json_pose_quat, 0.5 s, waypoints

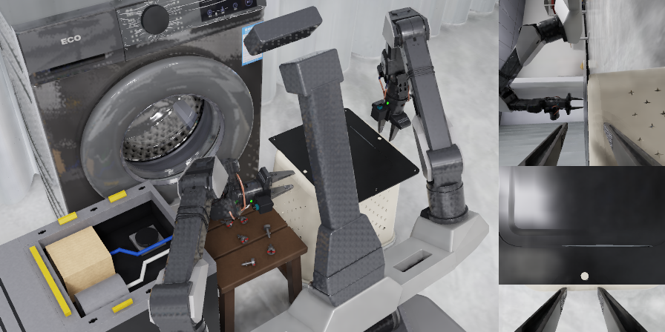R 304 -501 377, 6 2 -100, 100 -2 5, 33. L 311 -159 372, -18 -98 -2, 5 1 -100, 41. Camera -581 575 1467, 61 -42 -67, -56 -83 0
{"right": {"position": [0.304, -0.501, 0.377], "rotation": [0.013, 0.715, 0.699, 0.026], "gripper": 0.033}, "left": {"position": [0.311, -0.159, 0.372], "rotation": [0.047, -0.084, -0.709, 0.698], "gripper": 0.041}}

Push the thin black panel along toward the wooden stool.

{"right": {"position": [0.302, -0.464, 0.377], "rotation": [0.015, 0.715, 0.699, 0.023], "gripper": 0.032}, "left": {"gripper": 0.040}}
